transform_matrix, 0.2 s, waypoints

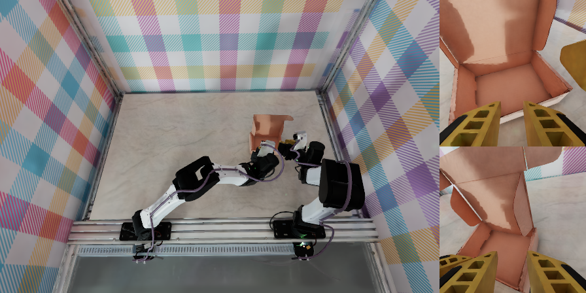R 361 -286 88, 85 40 -34, 32 -91 -27, 30. L 344 -206 50, 85 -33 -41, -37 -93 -1, 24. Camera -162 0 963, 50 0 -86, -1 -100 -1
right matrix: 0.419 0.320 0.850 0.361 -0.116 -0.909 0.399 -0.286 0.901 -0.266 -0.344 0.088; gripper: 0.030
left matrix: 0.377 -0.366 0.851 0.344 -0.158 -0.931 -0.330 -0.206 0.913 -0.011 -0.409 0.050; gripper: 0.024

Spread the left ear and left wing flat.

right matrix: 0.330 0.345 0.879 0.367 -0.096 -0.914 0.395 -0.287 0.939 -0.215 -0.269 0.108
left matrix: 0.376 -0.366 0.851 0.344 -0.157 -0.931 -0.330 -0.206 0.913 -0.009 -0.408 0.050; gripper: 0.025
